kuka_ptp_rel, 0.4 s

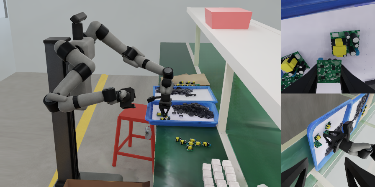R joints 32 55 44 -137 -36 -71 -32, 323 -185 177, 37 73 -58, -6 64 77, 56. L joints -48 2 -44 -49 -74 -65 -57, 490 -1 30, -2 -5 -100, 13 99 -5, 31. Camera 521 -1820 827, -9 94 -34, 100 10 0

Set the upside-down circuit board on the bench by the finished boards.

R: PTP_REL {A1 0.00, A2 0.04, A3 0.00, A4 0.00, A5 -0.01, A6 0.00, A7 0.05}
R: GRIP(56.0)
L: PTP_REL {A1 1.74, A2 13.48, A3 -4.75, A4 -16.82, A5 17.07, A6 14.06, A7 -1.02}
L: GRIP(19.8)
